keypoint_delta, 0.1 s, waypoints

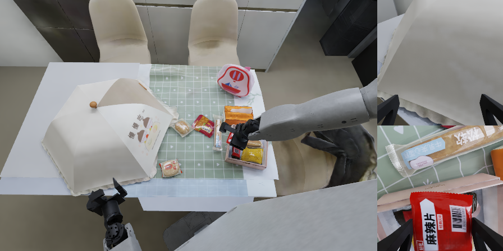R 230 855 331, -9 98 19, 42 -13 90, 62. L -346 794 100, -52 34 78, 84 0 55, 89. Base. Head -32 64. Camera 964, 0 90 43, 100 0 0

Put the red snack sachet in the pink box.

R543500506518494536482505463 L500500500500500500500500500 B500500500 E501500
